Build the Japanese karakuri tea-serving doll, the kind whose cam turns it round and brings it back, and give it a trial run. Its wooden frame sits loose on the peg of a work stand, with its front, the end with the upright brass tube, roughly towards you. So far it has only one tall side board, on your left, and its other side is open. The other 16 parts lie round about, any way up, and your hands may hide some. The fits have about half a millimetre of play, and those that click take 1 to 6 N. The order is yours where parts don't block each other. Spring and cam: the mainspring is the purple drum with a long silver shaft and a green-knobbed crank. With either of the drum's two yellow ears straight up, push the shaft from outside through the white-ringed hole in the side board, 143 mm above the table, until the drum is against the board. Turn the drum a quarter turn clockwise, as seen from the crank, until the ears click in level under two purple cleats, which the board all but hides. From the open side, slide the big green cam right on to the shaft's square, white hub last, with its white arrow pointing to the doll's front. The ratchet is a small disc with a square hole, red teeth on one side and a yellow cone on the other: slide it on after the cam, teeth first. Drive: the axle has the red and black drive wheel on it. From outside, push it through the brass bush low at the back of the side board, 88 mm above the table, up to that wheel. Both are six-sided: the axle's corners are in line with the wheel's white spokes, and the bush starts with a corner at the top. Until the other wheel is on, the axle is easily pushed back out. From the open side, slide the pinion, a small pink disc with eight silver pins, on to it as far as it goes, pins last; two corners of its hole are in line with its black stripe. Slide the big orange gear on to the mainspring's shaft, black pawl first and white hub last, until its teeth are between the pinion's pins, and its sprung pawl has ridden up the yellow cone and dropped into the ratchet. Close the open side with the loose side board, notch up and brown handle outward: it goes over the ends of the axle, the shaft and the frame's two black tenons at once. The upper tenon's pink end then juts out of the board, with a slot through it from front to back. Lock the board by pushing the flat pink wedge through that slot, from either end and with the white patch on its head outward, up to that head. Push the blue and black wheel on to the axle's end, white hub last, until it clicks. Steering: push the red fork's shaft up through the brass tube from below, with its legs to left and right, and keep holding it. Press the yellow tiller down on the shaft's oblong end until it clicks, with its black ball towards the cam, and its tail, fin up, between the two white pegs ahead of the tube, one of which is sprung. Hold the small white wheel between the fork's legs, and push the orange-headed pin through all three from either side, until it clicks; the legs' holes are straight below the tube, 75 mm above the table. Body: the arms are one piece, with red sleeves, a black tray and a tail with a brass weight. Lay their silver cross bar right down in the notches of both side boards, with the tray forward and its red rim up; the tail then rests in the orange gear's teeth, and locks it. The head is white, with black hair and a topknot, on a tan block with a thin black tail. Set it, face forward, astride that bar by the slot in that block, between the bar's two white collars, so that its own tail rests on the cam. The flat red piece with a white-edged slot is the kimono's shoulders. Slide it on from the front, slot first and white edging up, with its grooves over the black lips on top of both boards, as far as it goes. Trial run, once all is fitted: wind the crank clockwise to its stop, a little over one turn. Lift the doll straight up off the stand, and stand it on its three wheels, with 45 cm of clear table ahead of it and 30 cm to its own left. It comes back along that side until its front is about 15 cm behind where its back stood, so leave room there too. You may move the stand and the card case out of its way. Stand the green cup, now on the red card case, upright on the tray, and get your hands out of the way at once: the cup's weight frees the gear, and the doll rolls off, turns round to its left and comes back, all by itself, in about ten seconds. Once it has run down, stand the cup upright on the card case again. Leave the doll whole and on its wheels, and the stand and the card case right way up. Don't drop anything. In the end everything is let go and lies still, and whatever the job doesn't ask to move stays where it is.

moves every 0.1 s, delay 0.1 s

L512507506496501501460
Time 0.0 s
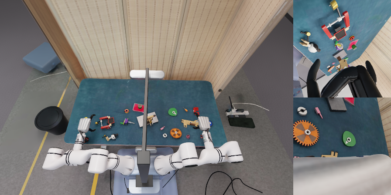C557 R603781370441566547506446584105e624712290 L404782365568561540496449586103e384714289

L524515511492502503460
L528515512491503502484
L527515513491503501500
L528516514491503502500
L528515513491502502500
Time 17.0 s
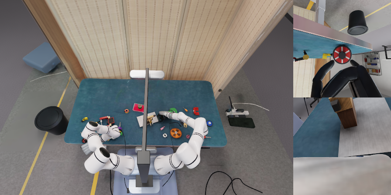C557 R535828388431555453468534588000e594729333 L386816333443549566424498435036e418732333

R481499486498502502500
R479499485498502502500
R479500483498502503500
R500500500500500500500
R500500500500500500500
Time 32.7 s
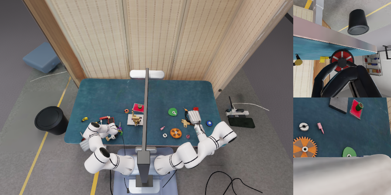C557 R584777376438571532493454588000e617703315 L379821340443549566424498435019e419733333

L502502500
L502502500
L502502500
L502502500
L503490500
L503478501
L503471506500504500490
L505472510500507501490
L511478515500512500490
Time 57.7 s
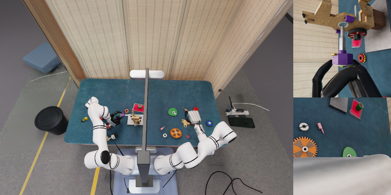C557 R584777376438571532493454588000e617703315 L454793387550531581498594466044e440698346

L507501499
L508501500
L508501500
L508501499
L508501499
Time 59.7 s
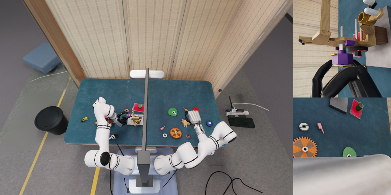C557 R584777376438571532493454588000e617703315 L468793387550531581498594466044e449695346

L507501499
L507501499
L508501499
L508500499
L507501499
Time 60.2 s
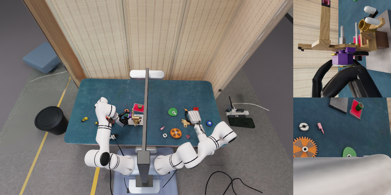C557 R584777376438571532493454588000e617703315 L471793387550531581498594466044e451694346

L508501499
L508500499
L505500499
L503501499
L502501499
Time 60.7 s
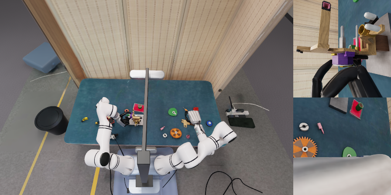C557 R584777376438571532493454588000e617703315 L473793386550531581498594466044e453693346

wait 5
L502500500503500500490
L502500499506500500490
L501500499507499500490
L502500499508499500490
L502500499508499499490
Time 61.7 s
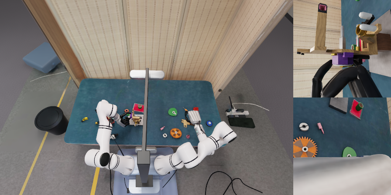C557 R584777376438571532493454588000e617703315 L473793386550522584497597477044e453691345

L501500499507499499490
L502500499506499499490
L502500499506499499490
L501500499507499499490
L501500499507499499490
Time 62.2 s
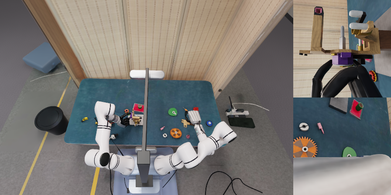C557 R584777376438571532493454588000e617703315 L473793386550511586497599489044e451689345

L502500499507499498490
L502500499507499498490
L501500499507499499490
L502500499507499499490
L502500499506499498490
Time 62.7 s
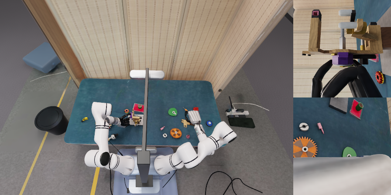C557 R584777376438571532493454588000e617703315 L473793386550497587498600504044e447690345

L501500498506499498490
L502500498507500499490
L502501499507499499490
L502501499507499498490
L502501498507500498490
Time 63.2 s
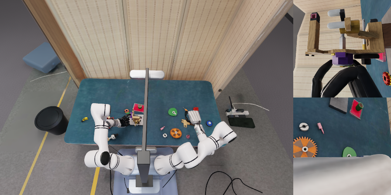C557 R584777376438571532493454588000e617703315 L473793387549485586499598518044e444694346

L502501497507500499490
L502501498507500499490
L502501498506500498490
L502501498507500498490
L502501498507500499490
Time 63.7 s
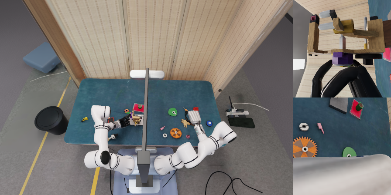C557 R584777376438571532493454588000e617703315 L473793386549471582500594533044e443702347

L502501498507500499490
L502501498507501499490
L502501498507501499490
L502501498507500499490
L502501498507500499490
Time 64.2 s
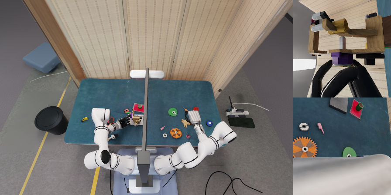C557 R584777376438571532493454588000e617703315 L473793386549460578500589546044e441710346

L502501498508501499490
L502501498508501499490
L502501498507500499490
L502501498507500499490
L502502498507501499490
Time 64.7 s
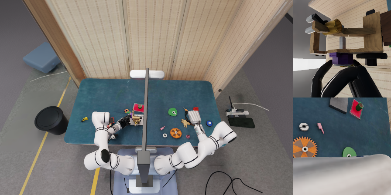C557 R584777376438571532493454588000e617703315 L473793386548449571501581558044e439719345

L502502498507501499490
L502502498508501500490
L502502498508500500490
L502502498507500499490
L502502498507501499490
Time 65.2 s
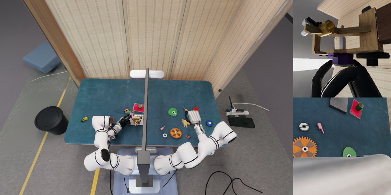C557 R584777376438571532493454588000e617703315 L473793386548439563501572569044e437727342

L502502498507501500490
L502502499507501500490
L500500500500500500490
L500500500500500500490
hold
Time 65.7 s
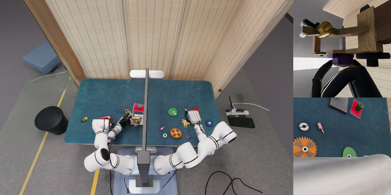C557 R584777376438571532493454588000e617703315 L473793386547434559502567574044e437732340

hold
hold
hold
R497511510497500497540 L499501500499501500490
R495522519494501493540 L499502499497501501490
R492525523493500492540 L499502499496501501490
